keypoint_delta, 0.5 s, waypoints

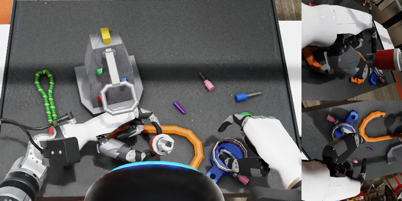R 153 738 257, -67 71 22, -3 -32 95, 40, tips 5 72 184, -5 129 181, -14 82 116, -32 84 115, -51 89 116. L 33 754 258, 90 20 -38, -42 19 -89, 27, tips -3 -76 183, -12 -122 179, -21 -81 116, -38 -83 114, -56 -87 113. Camera 861, 3 91 42, 100 -3 0

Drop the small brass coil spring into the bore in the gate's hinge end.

R492499532637552503609572472t500506499i500495499m500500500 L500500500512495525489505476t500500500
